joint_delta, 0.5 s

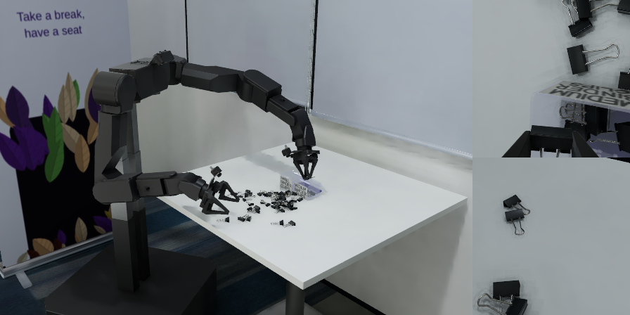R joints 4 5 -1 -105 -5 0 32, 447 -230 69, 94 0 -34, 0 -100 0, 99. L joints 81 -10 -106 36 2 -46 22, 639 76 85, 23 -43 -87, -77 47 -43, 24. Camera 987 -1670 802, -32 88 -34, 94 34 0

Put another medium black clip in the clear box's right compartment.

R496499501500501500503500 L474526487440490520532495
